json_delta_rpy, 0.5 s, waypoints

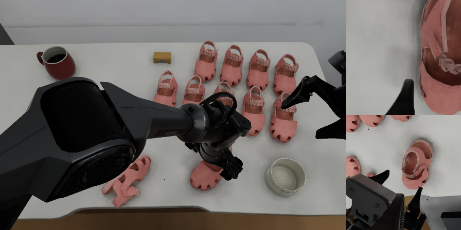R 270 -256 226, 11 47 -88, -45 -76 -46, 96. L 240 -78 87, 11 -9 -99, -71 -71 -1, 81. Camera -8 24 712, 52 -1 -86, -3 -100 0

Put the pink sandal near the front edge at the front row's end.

{"right": {"position": {"x": 0.6, "y": 0.5, "z": 0.6}, "rotation": {"roll": 0.2, "pitch": 0.7, "yaw": 0.3}}, "left": {"position": {"x": 19.4, "y": -22.5, "z": -40.0}, "rotation": {"roll": -4.9, "pitch": -3.9, "yaw": 0.0}, "grip": 0.91}}
